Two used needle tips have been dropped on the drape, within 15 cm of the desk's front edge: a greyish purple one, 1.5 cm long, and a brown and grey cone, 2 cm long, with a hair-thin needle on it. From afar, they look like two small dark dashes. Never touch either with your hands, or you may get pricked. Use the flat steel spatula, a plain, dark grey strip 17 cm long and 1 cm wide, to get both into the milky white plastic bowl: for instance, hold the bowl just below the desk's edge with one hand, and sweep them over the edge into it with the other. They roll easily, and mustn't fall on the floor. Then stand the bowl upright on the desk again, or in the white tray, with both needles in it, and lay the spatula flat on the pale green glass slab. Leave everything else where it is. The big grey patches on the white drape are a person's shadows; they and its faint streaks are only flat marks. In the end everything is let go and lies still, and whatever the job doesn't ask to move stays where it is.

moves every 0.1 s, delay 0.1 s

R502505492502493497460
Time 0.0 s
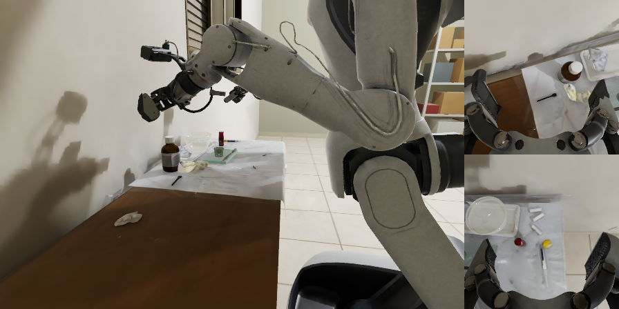C516 R494528532419556515520502598121e614524502 L454524421429557540548498588121e566520370

R503510483504486494460
R504513481505484492460
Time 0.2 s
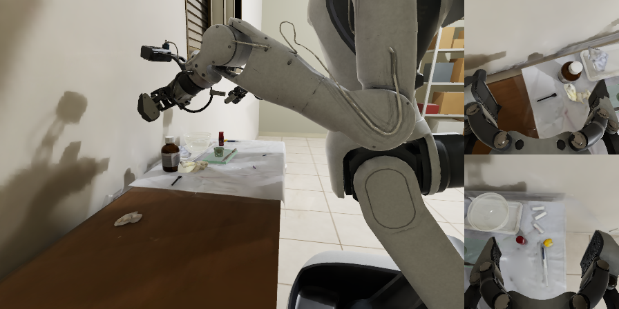C516 R494529530419558510513500599099e614524503 L454524421429557540548498588121e566520370

R504512481505484492460
R504511482505484492460
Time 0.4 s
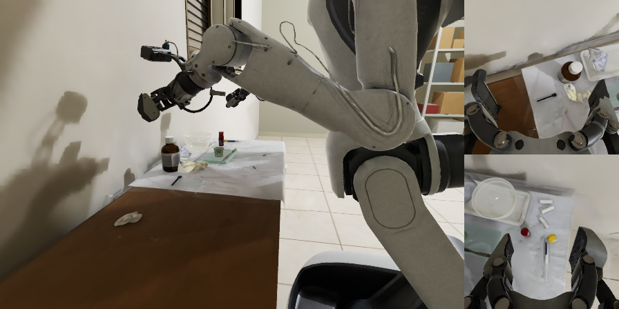C516 R495531525422563503501496600070e614524506 L454524421429557540548498588121e566520370

R504511482505484492467
R504511481505483492483
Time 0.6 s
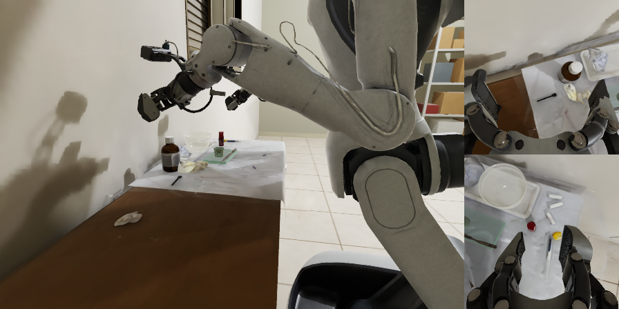C516 R496534521426567496489494599042e614523510 L454524421429557540548498588121e566520370

R504512481505483492494e494492527
R503512482505484492500e492491530
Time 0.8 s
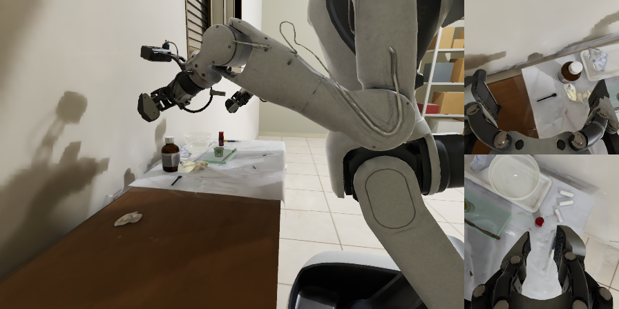C516 R497536517431571489477492597031e613522514 L454524421429557540548498588121e566520370

R504512483506484492500
R504511483506483492500
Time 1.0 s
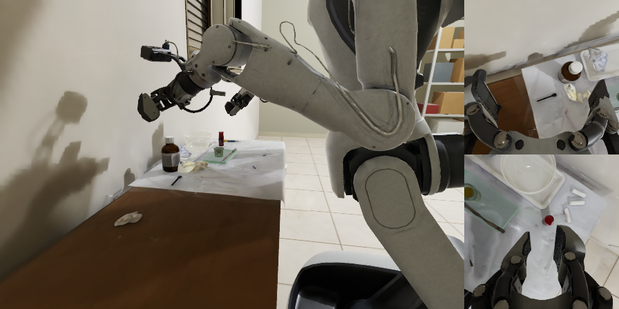C516 R498539513436575484465490593031e611520519 L454524421429557540548498588121e566520370

R504511482505483492500
R503511482505484492500e485485530
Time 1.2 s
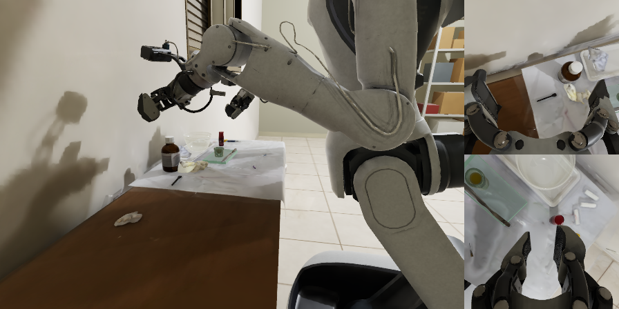C516 R499541510442579480456489589031e609519522 L454524421429557540548498588121e566520370

R503511481505484492500e484482533
R504512485506483492500
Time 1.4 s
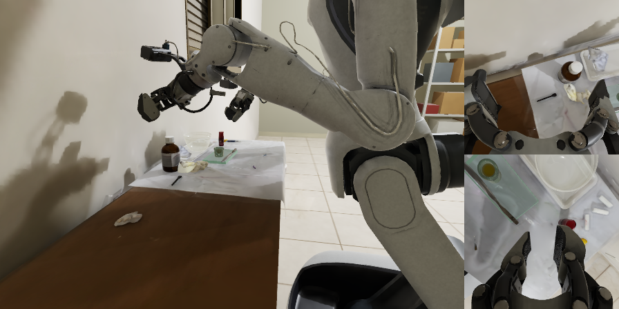C516 R500543504450583475443491582031e605517528 L454524421429557540548498588121e566520370

R504512484506483492500
R503511483505484493500e477486517
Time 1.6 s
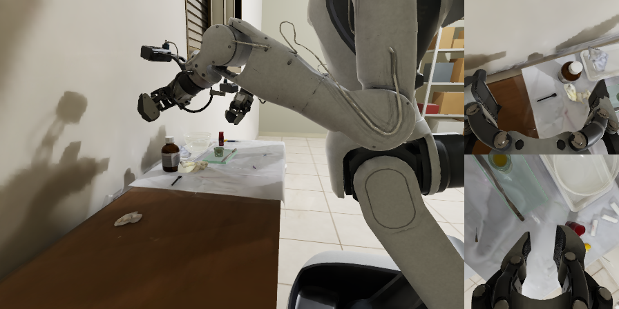C516 R501546501459587473433491573031e601514532 L454524421429557540548498588121e566520370

R503511481504484493500e476484518
R503513487506484492500
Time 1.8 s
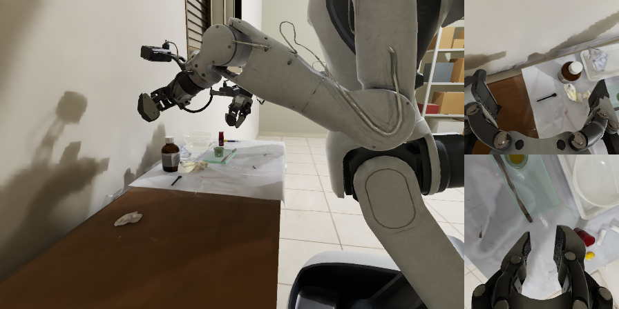C516 R502548497467590471424493565031e596512534 L454524421429557540548498588121e566520370

R502513487506483492500
R501514485504484493500e473487506
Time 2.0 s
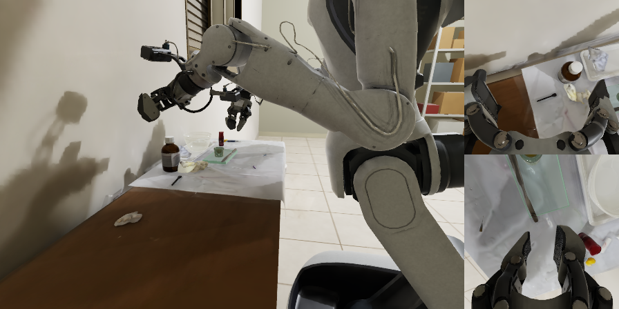C516 R503551495476593471417495555031e592510536 L454524421429557540548498588121e566520370

R500515487503486494500e475485509
R500513495504490496500
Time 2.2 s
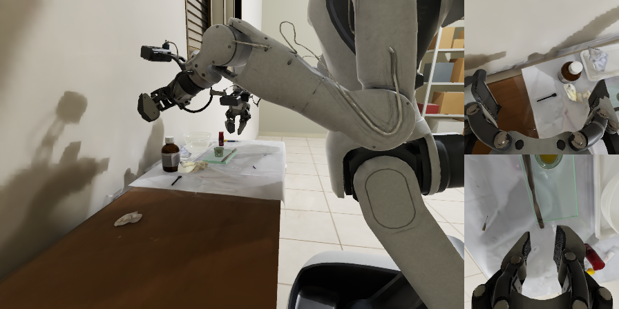C516 R504553491482594470412498548031e588508536 L454524421429557540548498588121e566520370

R499511497503493497500
R500510496502494497500e486489506
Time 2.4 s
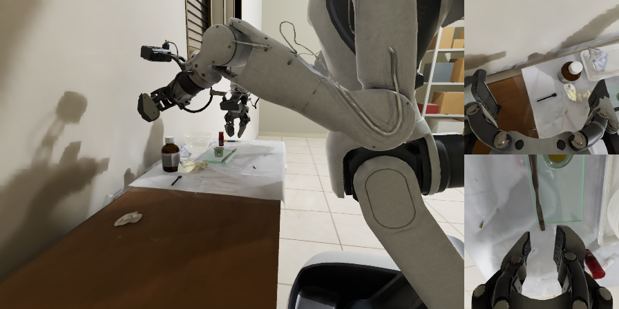C516 R504557491488595472408500540031e583506538 L454524421429557540548498588121e566520370

R500510496501495497500e486485509
R499508501502496498500
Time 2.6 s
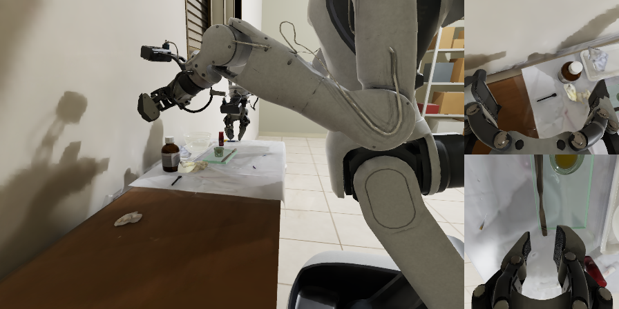C516 R504559489491596472407502536031e581504538 L454524421429557540548498588121e566520370

R499507501502496498500
R500507498501496498500
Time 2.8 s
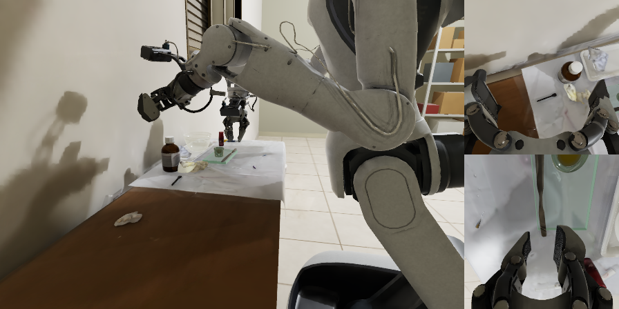C516 R504560489493596473406502534031e579502539 L454524421429557540548498588121e566520370

R500507497501496498500e489486507
R500506498501497498500e488483510
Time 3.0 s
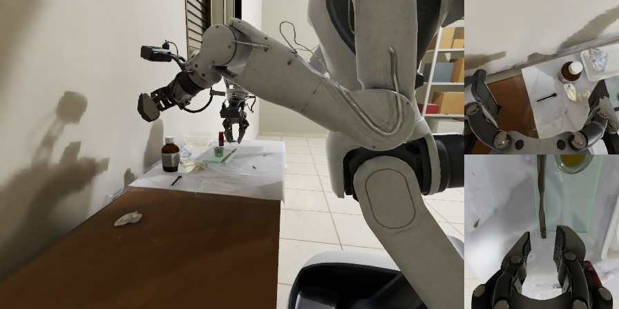C516 R504562489495596474405503531031e578502539 L454524421429557540548498588121e566520370

R499502504
R499500503
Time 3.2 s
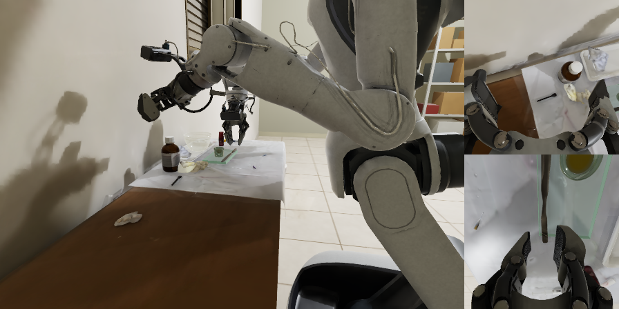C516 R504563488497597474404505529031e575499541 L454524421429557540548498588121e566520370

hold
hold
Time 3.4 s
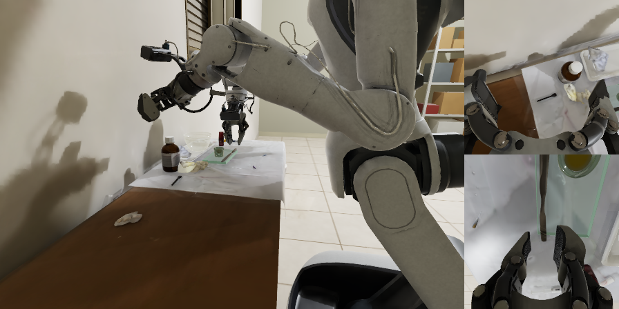C516 R504563489497597475404505529031e575498541 L454524421429557540548498588121e566520370

hold
R500503499
R499506497
R499506497
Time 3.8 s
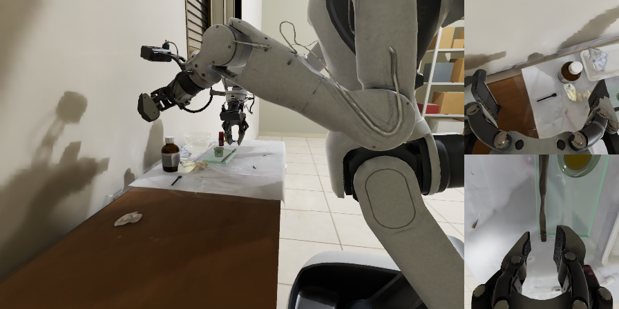C516 R503563489497597475404504529031e575498541 L454524421429557540548498588121e566520370

R500506495e494489506
R500507495e492486508
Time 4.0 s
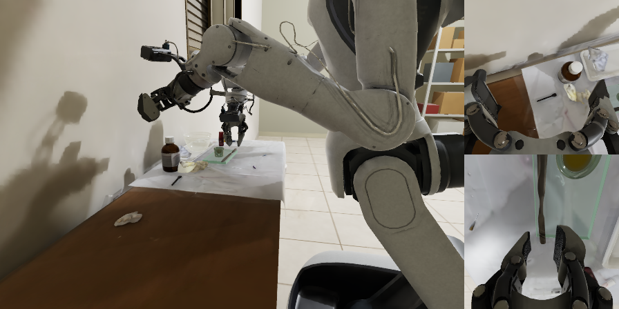C516 R503564489497597475404504529031e575498540 L454524421429557540548498588121e566520370

R499505501
R499503502
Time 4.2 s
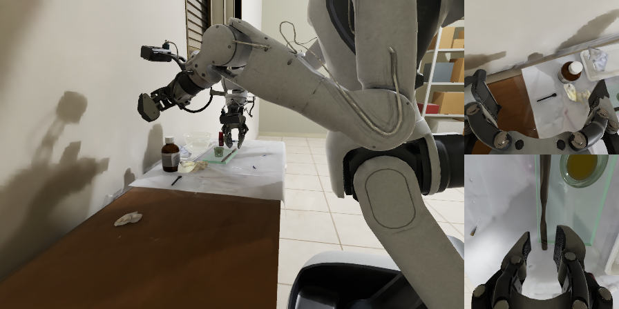C516 R503566487497597474404505529031e573495542 L454524421429557540548498588121e566520370

R499503500
R500503499e497493504
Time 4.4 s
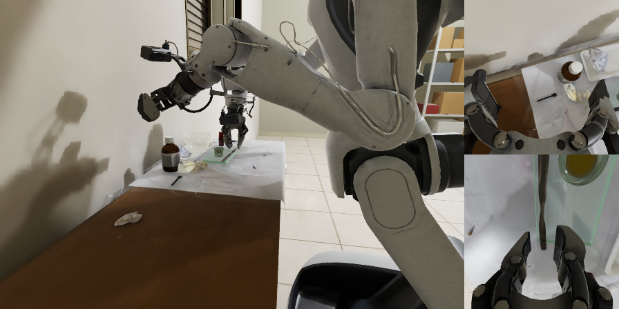C516 R503566487497597475404505529031e572495542 L454524421429557540548498588121e566520370

R500503499e496491505
R500502502
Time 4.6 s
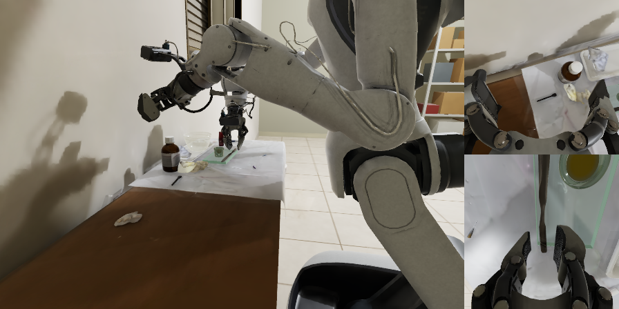C516 R503567487497597474404505529031e572494542 L454524421429557540548498588121e566520370

R500502502
R500503500
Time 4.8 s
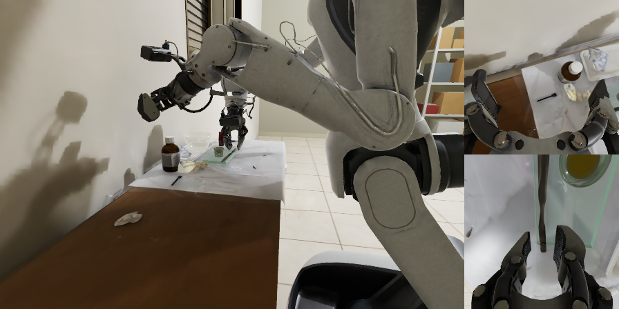C516 R503567487497597474404505529031e571493543 L454524421429557540548498588121e566520370

R500504500
R500500500
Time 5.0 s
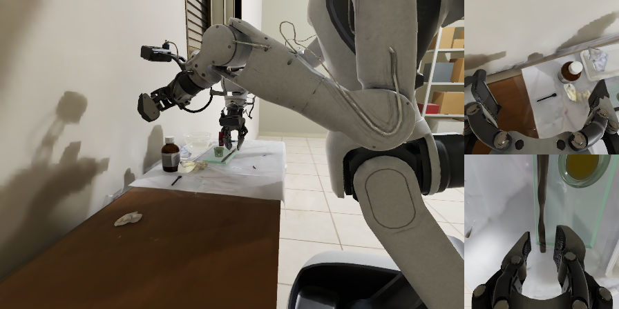C516 R503567487497597474404504529030e571493543 L454524421429557540548498588121e566520370

hold
hold
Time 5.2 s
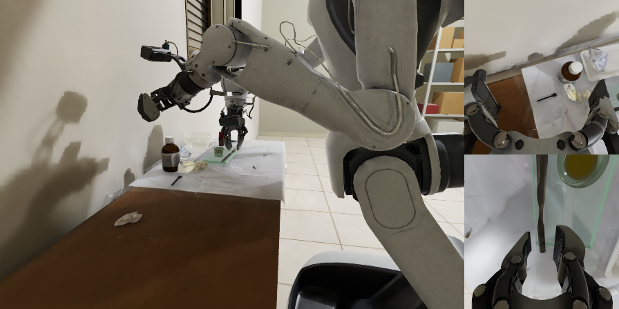C516 R503567487497597474404504529030e571493543 L454524421429557540548498588121e566520370

hold
hold
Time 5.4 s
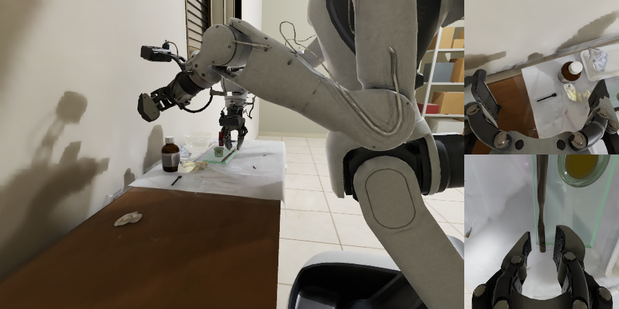C516 R503567487497597474404505529030e571493543 L454524421429557540548498588121e566520370

R500501499500500502470
R500501499501500503470
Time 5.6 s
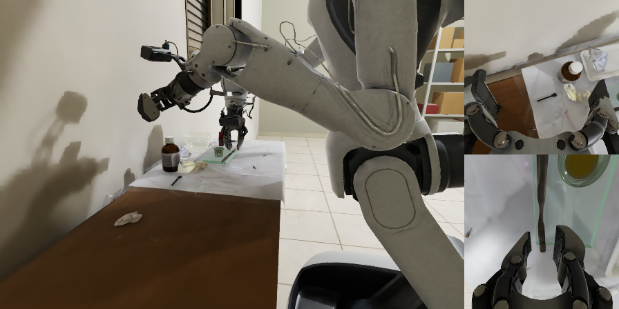C516 R503567487496597475404504529024e571493543 L454524421429557540548498588121e566520370

R502501499500500502483
R501501500500500501493
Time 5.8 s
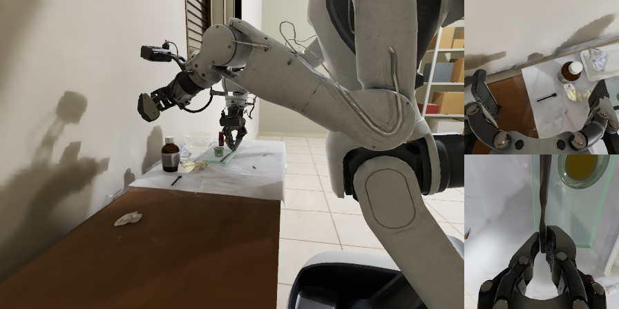C516 R503568487495597475404502529008e572493543 L454524421429557540548498588121e566520370

R500501501500500500493
R500501501500500500493
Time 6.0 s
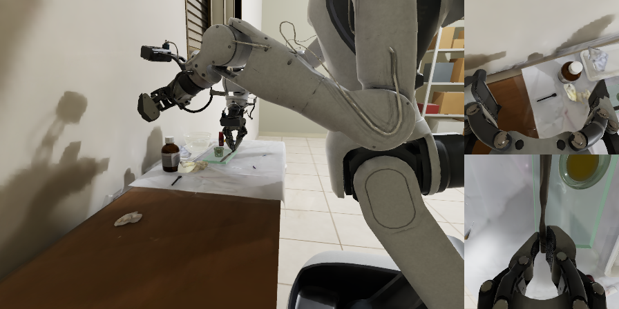C516 R503568487494597475404502529008e572493543 L454524421429557540548498588121e566520370

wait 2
R502491500 L505502512498499493460
R504482500 L510504524496499487460
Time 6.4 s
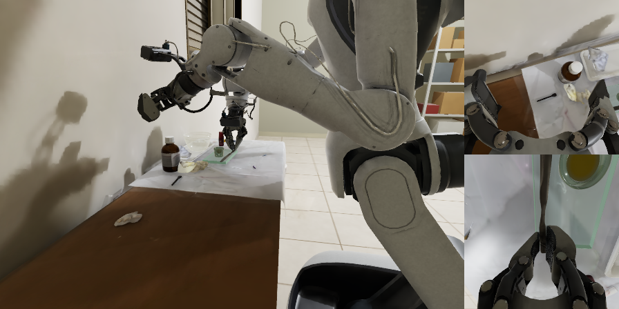C516 R503568487494597475404502529007e572493543 L454524421429557540548498588121e566520370

R511481502500505501493 L512500535497500485460
R517486505500511502493 L512500535497500484460
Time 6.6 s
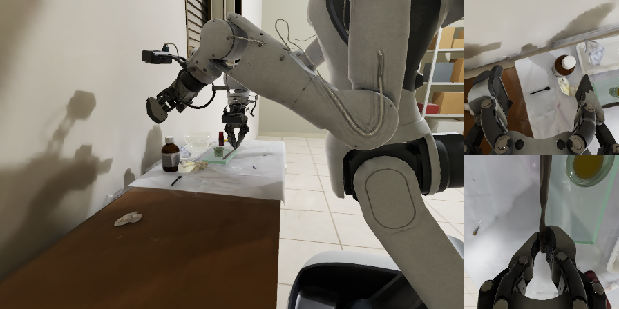C516 R505564487495597475405502530007e574492545 L457526427436568536546495589084e560520375

R529494507500514501493 L511500536496500483463
R534498508500515500494e530493519 L511501536496499483477e386446413
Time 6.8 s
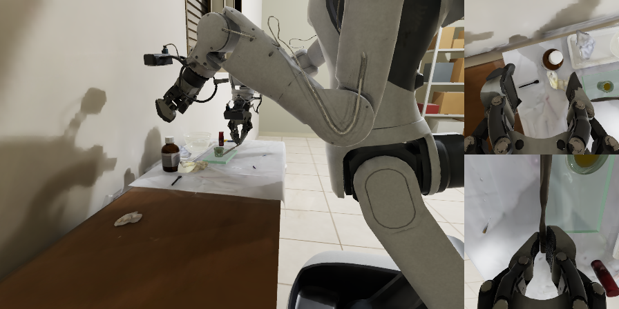C516 R509562488491597476408501539007e578491548 L460526434445575536544490589056e551519376

R536499509501515500493e530491518 L510509526490500482492e383426426
R537499508501515500494 L510514522488499481500e404425469
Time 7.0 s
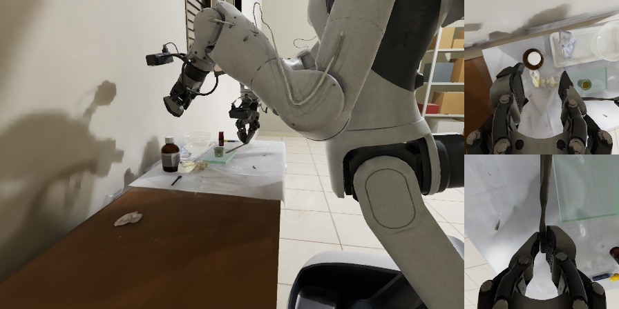C516 R514562489489597477412501547007e583491551 L462525441451579537543485589042e537514366

R535501505500515500494 L502511521490498488500
R533503504500515500494 L502508530496499491500
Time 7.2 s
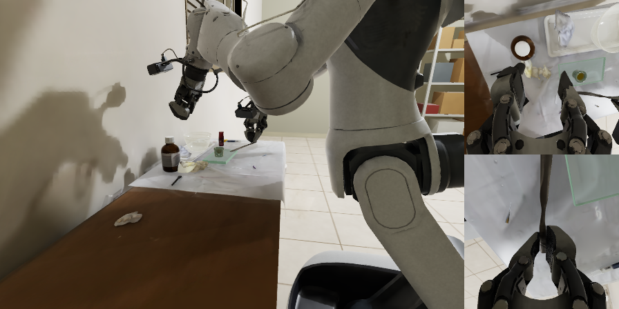C516 R520561490486597479418500557007e589489554 L466529446465588530540485590041e517499358

R521501502500509500494 L504506522499500494500
R516501500500508499494 L502508521500498499500
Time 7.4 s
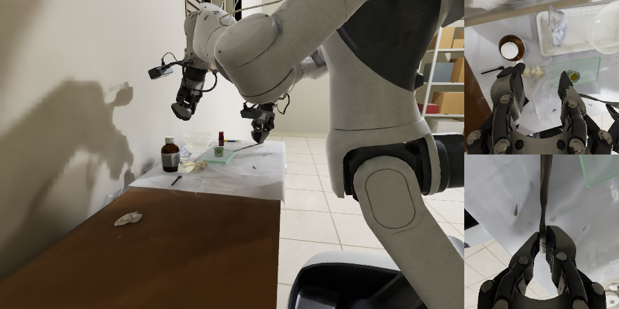C516 R528562491483597482426500567007e595488555 L466531453471592527538485591041e511495364

R514502500500511500494 L502514528502497500500e495500518
R514502499499509500494 L505514528e496500517
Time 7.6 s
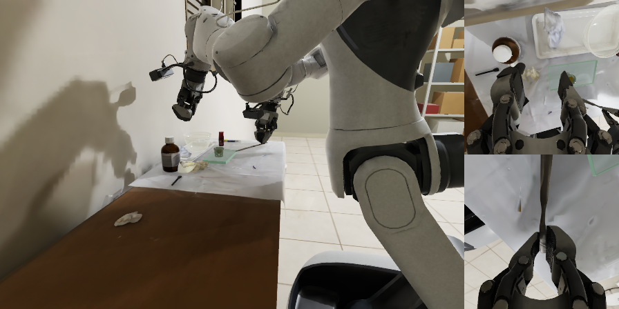C516 R530562491483597482429500570007e597488556 L466532455470592527537485592041e510495366

R515503498499509500494 L501515524501498501500
R516504498500512500494 L500517529502496501500
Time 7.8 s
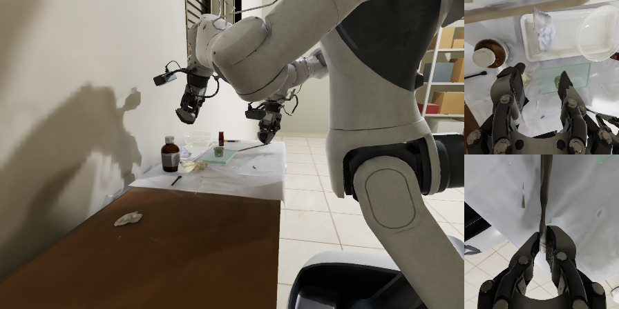C516 R533563491481597484436500577007e600488556 L467535463470591528535483592041e509495371

R516503497500510499494 L503518525502497499500
R516503497499509499494 L503518525502498499500
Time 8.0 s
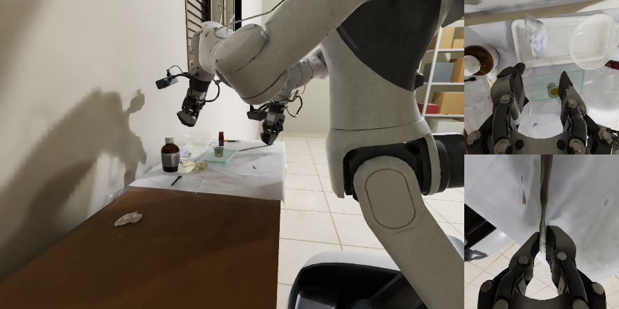C516 R536564491480597486443500582007e602488556 L467539468469591529533482593041e510497376

R515503498500510500494 L501518525502497500500
R515504498500509500494 L503516524
